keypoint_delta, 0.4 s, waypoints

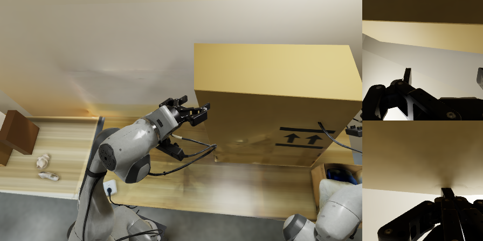R 599 865 566, -55 -29 79, -19 -87 -46, 0. L 13 709 423, 65 38 66, -76 35 55, 87. Camera 1626, -5 89 45, 100 6 0

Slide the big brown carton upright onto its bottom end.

R541533503498489496500482490 L499499500498501503504498498
